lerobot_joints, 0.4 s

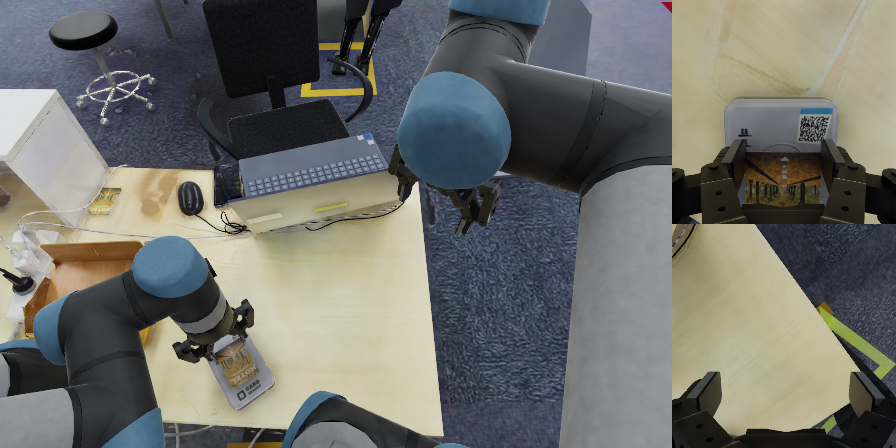R joints -204 -116 115 -89 -90 17, 336 -253 314, 1 0 -100, -65 -76 0, 85. L joints -242 -106 151 -135 -90 -98, 239 85 55, 0 -1 -100, 58 -81 1, 48. Camera 2 -115 742, 59 0 -81, -1 -100 -1
{"right_j1.pos": -204.3, "right_j2.pos": -115.9, "right_j3.pos": 115.1, "right_j4.pos": -89.4, "right_j5.pos": -89.9, "right_j6.pos": 16.6, "right_grip.pos": 100, "left_j1.pos": -241.8, "left_j2.pos": -106.4, "left_j3.pos": 151.5, "left_j4.pos": -135.4, "left_j5.pos": -90.2, "left_j6.pos": -97.6, "left_grip.pos": 57}

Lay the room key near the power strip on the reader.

{"right_j1.pos": -204.3, "right_j2.pos": -115.9, "right_j3.pos": 115.1, "right_j4.pos": -89.4, "right_j5.pos": -89.9, "right_j6.pos": 16.6, "right_grip.pos": 100, "left_j1.pos": -241.7, "left_j2.pos": -104.3, "left_j3.pos": 152.4, "left_j4.pos": -138.5, "left_j5.pos": -90.3, "left_j6.pos": -97.4, "left_grip.pos": 45}
